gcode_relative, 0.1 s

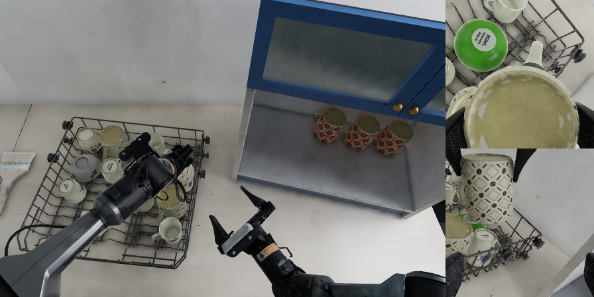R 251 -63 206, 86 50 -14, 50 -74 44, 99. L 346 85 223, 49 -2 -87, 55 -76 33, 81. Camera 11 -2 871, 52 -7 -85, -6 -100 4

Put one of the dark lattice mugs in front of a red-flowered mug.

T1 G91 G1 X0.0 Y0.0 Z0.0 A0.0 B0.0 C0.0 S99.4
T2 G91 G1 X-5.0 Y-10.5 Z-0.4 A-0.6 B0.1 C-0.2 S63.9
